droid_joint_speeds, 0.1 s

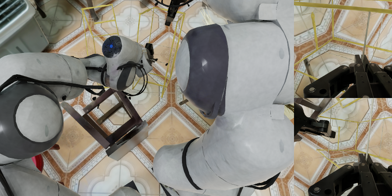R joints -40 8 11 -110 11 114 101, 517 -389 457, 3 22 -97, 69 -71 -14, 5. L joints 17 39 -51 -128 34 176 84, 477 -293 305, 15 -53 -83, 60 -62 50, 5. Camera 66 -17 1058, 32 -19 -93, -52 -86 0

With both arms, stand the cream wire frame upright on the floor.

[0.02, -0.35, -0.01, -0.38, 0.14, -0.05, 0.24, 1.00, 0.27, 0.18, -0.22, -0.02, 0.05, -0.24, 0.33, 1.00]
